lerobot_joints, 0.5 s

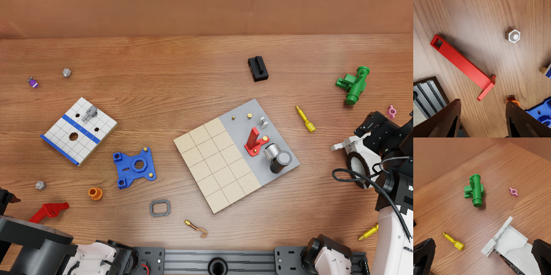R joints -27 55 51 -32 -2 13, 286 -384 260, 74 -35 -58, -53 -83 -18, 94. L joints 71 95 80 -76 9 -3, 123 510 151, 14 -8 -99, 95 -29 16, 43. Camera 25 33 888, 36 0 -93, 0 -100 0
{"right_j1.pos": -26.7, "right_j2.pos": 54.7, "right_j3.pos": 51.2, "right_j4.pos": -32.1, "right_j5.pos": -1.6, "right_j6.pos": 13.0, "right_grip.pos": 100, "left_j1.pos": 70.9, "left_j2.pos": 95.2, "left_j3.pos": 79.5, "left_j4.pos": -76.0, "left_j5.pos": 8.9, "left_j6.pos": -3.4, "left_grip.pos": 45}

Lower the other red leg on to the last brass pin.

{"right_j1.pos": -26.7, "right_j2.pos": 54.7, "right_j3.pos": 51.2, "right_j4.pos": -32.1, "right_j5.pos": -1.6, "right_j6.pos": 13.0, "right_grip.pos": 100, "left_j1.pos": 73.1, "left_j2.pos": 103.2, "left_j3.pos": 83.6, "left_j4.pos": -75.7, "left_j5.pos": 6.8, "left_j6.pos": -25.0, "left_grip.pos": 47}
